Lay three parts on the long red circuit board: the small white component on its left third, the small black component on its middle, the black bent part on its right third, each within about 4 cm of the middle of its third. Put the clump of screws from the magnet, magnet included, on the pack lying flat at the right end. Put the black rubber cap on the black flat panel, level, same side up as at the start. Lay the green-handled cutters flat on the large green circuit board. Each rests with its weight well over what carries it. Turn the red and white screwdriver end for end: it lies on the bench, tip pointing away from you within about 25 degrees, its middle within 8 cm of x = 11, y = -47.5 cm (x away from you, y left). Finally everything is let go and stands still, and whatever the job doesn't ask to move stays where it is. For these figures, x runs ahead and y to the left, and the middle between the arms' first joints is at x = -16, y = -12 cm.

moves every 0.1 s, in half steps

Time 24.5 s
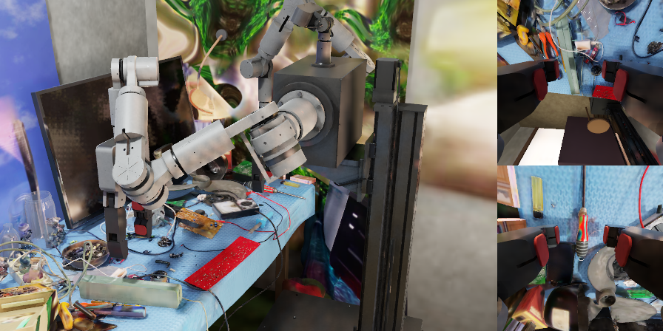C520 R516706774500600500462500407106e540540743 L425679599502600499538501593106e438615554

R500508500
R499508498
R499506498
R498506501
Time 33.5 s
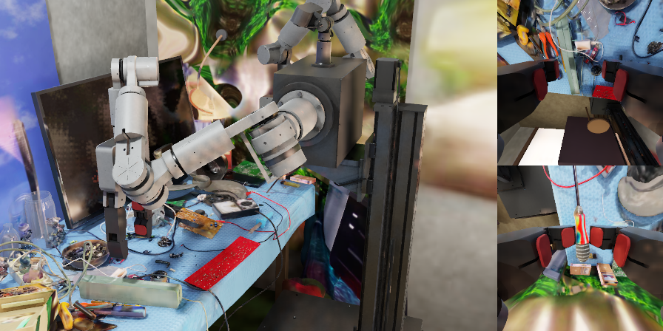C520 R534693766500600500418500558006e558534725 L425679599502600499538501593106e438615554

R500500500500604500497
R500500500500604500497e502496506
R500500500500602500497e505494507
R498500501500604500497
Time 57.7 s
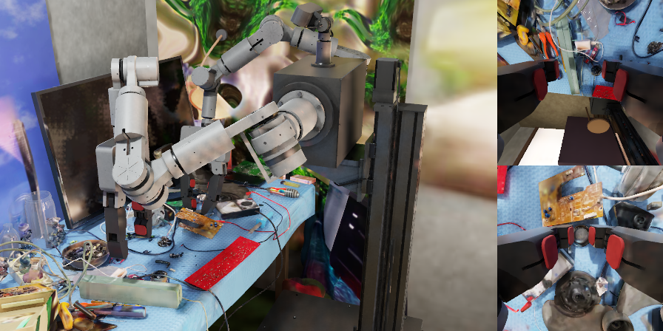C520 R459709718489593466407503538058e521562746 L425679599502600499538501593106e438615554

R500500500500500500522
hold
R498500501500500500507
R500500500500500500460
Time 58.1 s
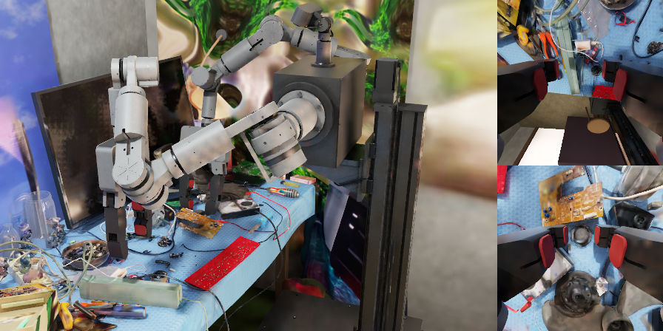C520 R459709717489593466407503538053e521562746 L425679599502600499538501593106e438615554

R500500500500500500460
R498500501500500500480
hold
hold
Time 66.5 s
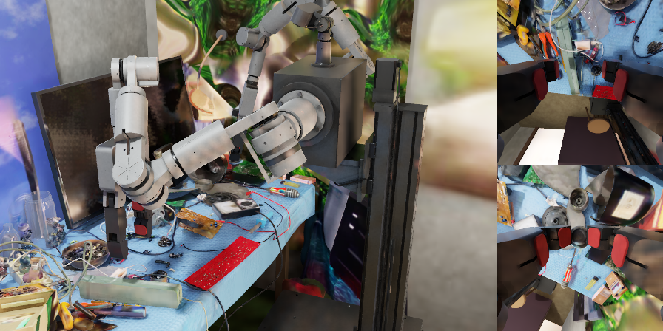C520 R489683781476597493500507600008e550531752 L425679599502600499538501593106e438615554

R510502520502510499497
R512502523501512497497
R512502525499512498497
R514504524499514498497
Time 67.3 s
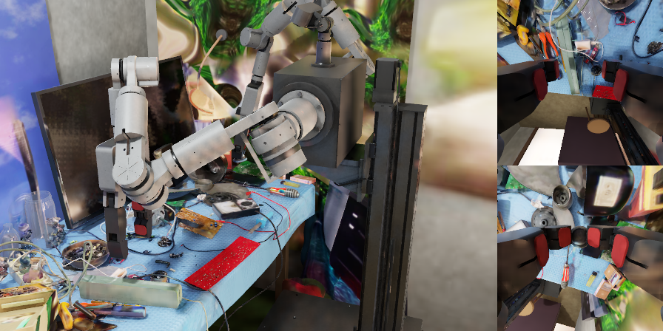C520 R493685789477597497516507598008e549532753 L425679599502600499538501593106e438615554

R509516522499508498497
R511516521500508500497
R509516522500508500497
R509514518499508498497
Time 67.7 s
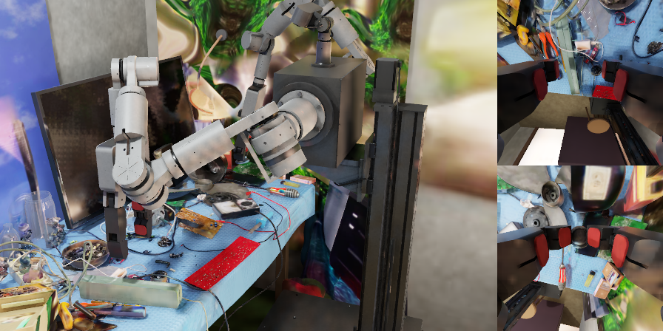C520 R495688794478598498522507597008e548533757 L425679599502600499538501593106e438615554

R507518512
R504524509
R502526510
R502526510
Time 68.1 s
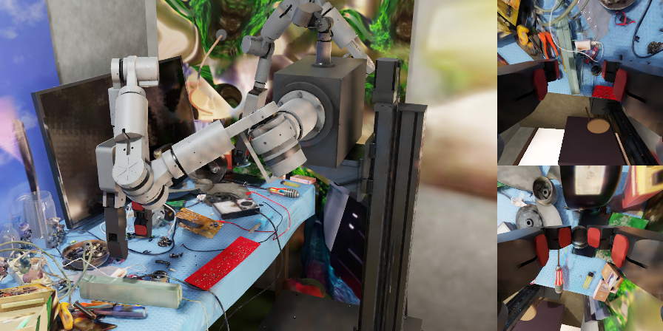C520 R496692797478598499524507597008e546534760 L425679599502600499538501593106e438615554

R504524509
R503518507
R502518506
R502518504
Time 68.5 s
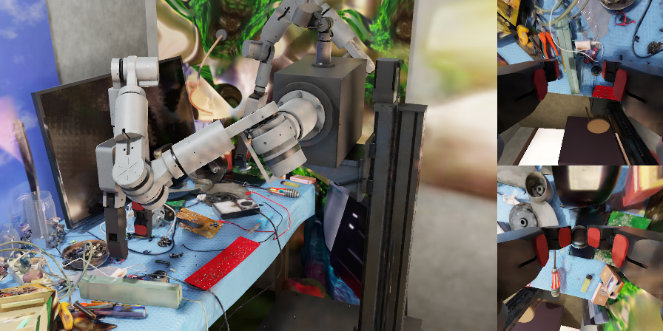C520 R496696798478598499524507597008e544536764 L425679599502600499538501593106e438615554

R502516504
R502514504
R502514504
R501512502
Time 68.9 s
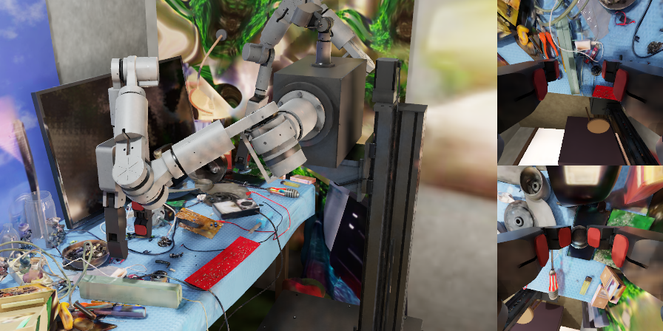C520 R497699799478598499524507597008e543537766 L425679599502600499538501593106e438615554

R501510502
R501510502
R500510500
R500508500
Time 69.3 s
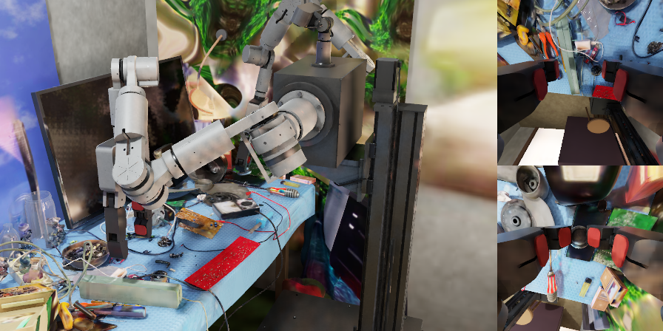C520 R497701799478598499524507597008e542538768 L425679599502600499538501593106e438615554

R500508500
R499506503
R499506503
R500506500
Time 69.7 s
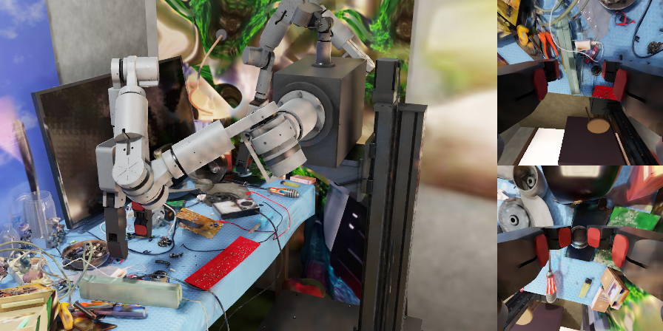C520 R497703799478598499524507597008e541539769 L425679599502600499538501593106e438615554

R500506500
R500504500
R500504500
R500506500
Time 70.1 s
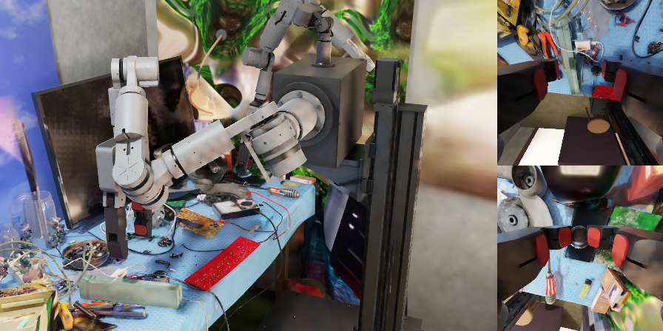C520 R497704799478598499524507597008e541539769 L425679599502600499538501593106e438615554

R500506500
R500504500
R500504500
R500506500
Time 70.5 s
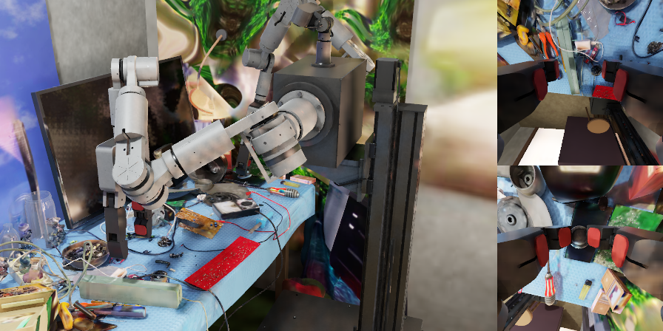C520 R497705799478598498524507597008e540540770 L425679599502600499538501593106e438615554

R500506500
R500504500
hold
hold
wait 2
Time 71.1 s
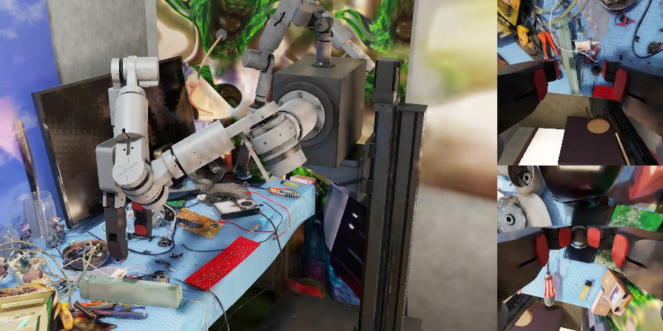C520 R497705799478598498524507597008e540540770 L425679599502600499538501593106e438615554

R501500502500500500540
R500500500500500500540
R500500500500500500540
R500500500500500500540
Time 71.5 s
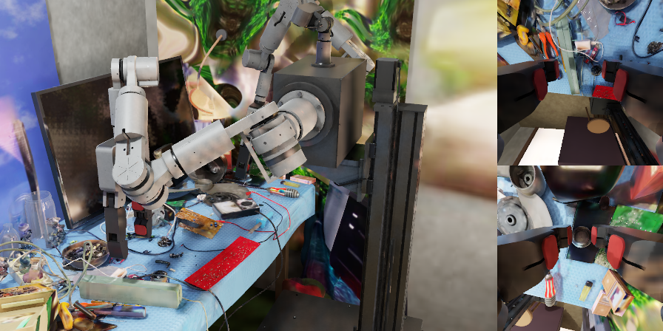C520 R497705799478598498524507597072e540540770 L425679599502600499538501593106e438615554

R500500500500500500540
R500500500500500500527
R502500499500500500514
hold
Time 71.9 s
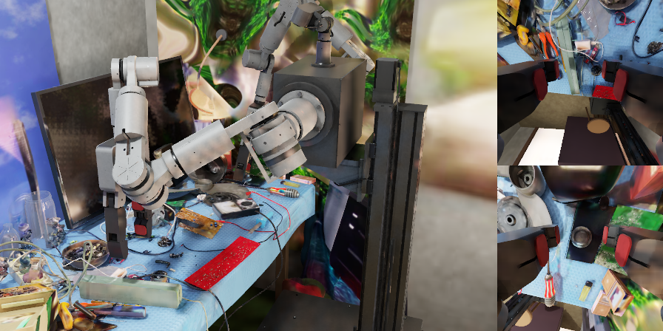C520 R497705799478598498524507597106e540540770 L425679599502600499538501593106e438615554

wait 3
R500498500
R500494500
R500490500
R498488501
R498484501
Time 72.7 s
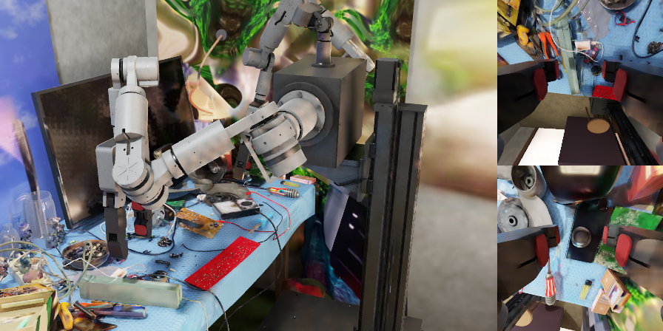C520 R497704799478598498524507597106e541539769 L425679599502600499538501593106e438615554

R500478500
R500474500
R500472500
R500470500
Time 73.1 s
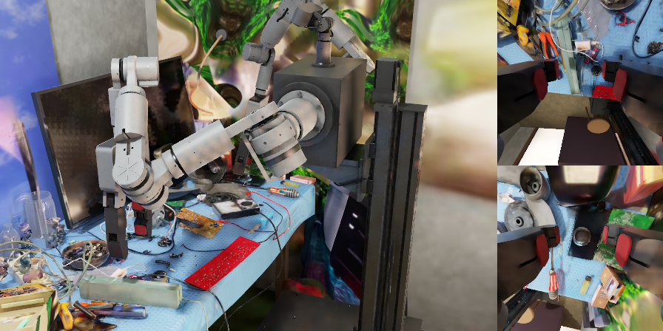C520 R497698799478598498524507597106e543537766 L425679599502600499538501593106e438615554

R500470500
R498482501
R498482501
R500474500
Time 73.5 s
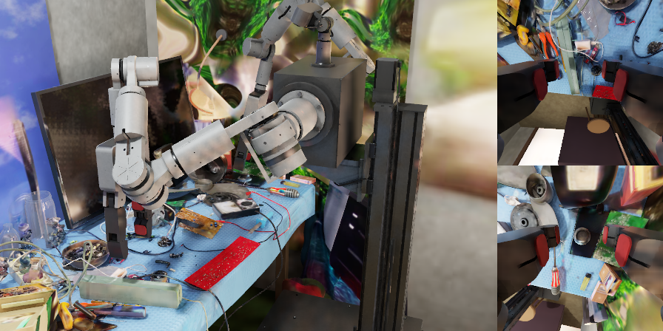C520 R497694799478598498524507597106e545535764 L425679599502600499538501593106e438615554

R500470500
R500470500
R500472500e507494475
R500474500e505494476
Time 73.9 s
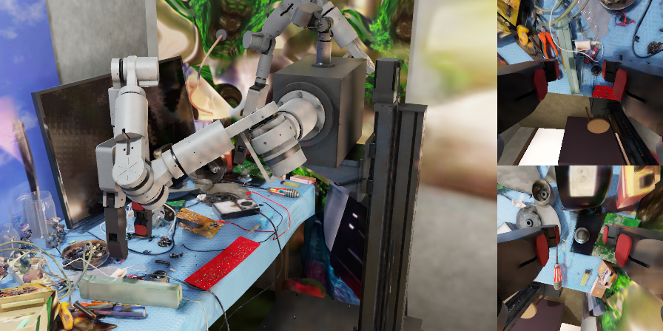C520 R497688799478598498524507597106e547533760 L425679599502600499538501593106e438615554

R497484499
R499494498
hold
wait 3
R500496489500490500500 L502504506500508500460
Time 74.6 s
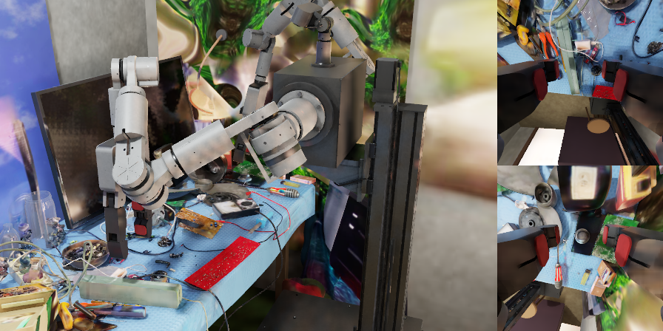C520 R497686799478598498524507597106e548533759 L425679599502600499538501593106e438615554

R500492478500482500500 L503506512500518500460
R498490473501478502500 L503508514500522500460e498476484
R500492478501482502500 L503506514500518500460e498468475
R500492478498482501500 L502504510500516500488
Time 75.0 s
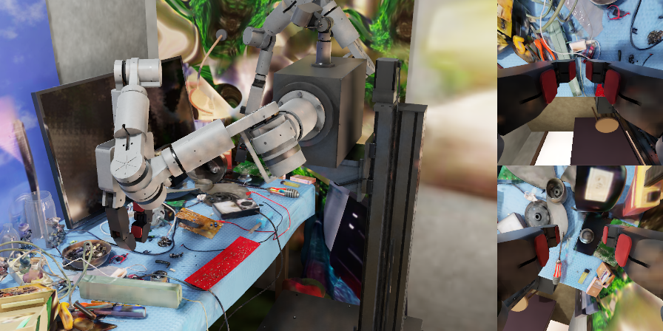C520 R497684794478597495509507599106e550531758 L426681602501600498551501586016e438611552

R498492475498480501500 L503506512500520500472
R499492472500478500500e501500491 L503508514502522499500
R500492478500482500500e497500488 L503506512502518499500e499488492
R500492478500482500500 L503506512500516500500e499484492
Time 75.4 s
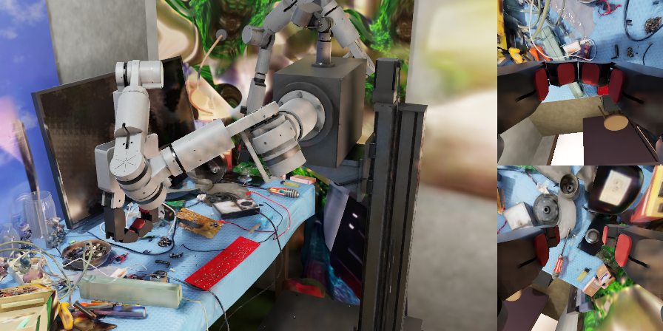C520 R497683789479597492495507600106e551531758 L426682604501600499562500578000e437611552

R498490475498480501500 L503506514501518502500
R499490472498478501500 L504508516501520502500
R500492478500482500500 L503506512500518500500
R500492478500482500500e497502486 L503506512500518500500
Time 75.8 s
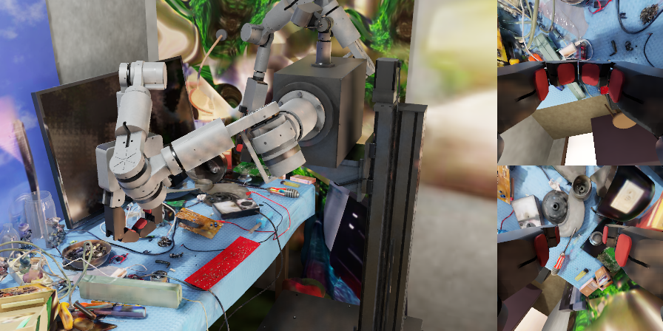C520 R497681784480597488480508598106e552530758 L427683607501600499572500569000e437610553

R501492476500480500500e497502486 L503506514500520500500
R499492472498480501500 L503508514500520500500
R499492477498482501500 L503508512500518500500
R499492477501482502500 L505508511500518500500
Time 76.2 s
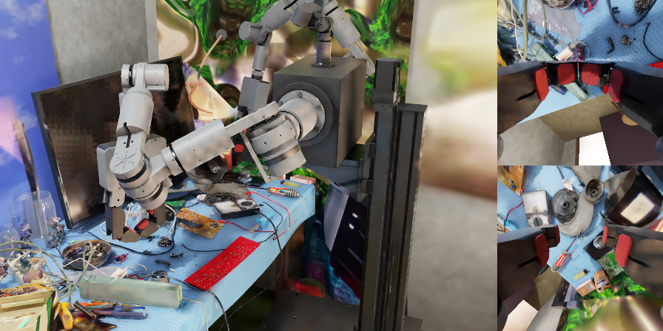C520 R496679779481597485467508594106e552530756 L428685609501600499581500558000e437611555

R499492477501480502500e498502484 L503506514502520499500
R498492475498478501500e494504485 L504508516502520499500
R499492477500482500500 L503506514500516500500
R501494476500482500500 L503506512500518500500
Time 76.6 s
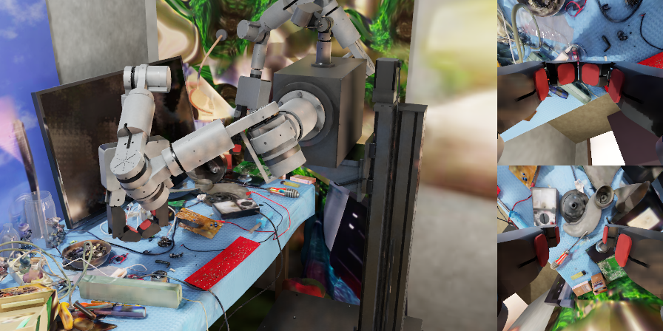C520 R496678774483597482454508588106e551530754 L429686612501600499589500546000e437612557

R500496474500480500500 L503506514500520500500
R498494473498480501500 L503508514500520500500
R498494479498482501500 L503506512500518500500
R500496478498484501500 L502504510500516500500
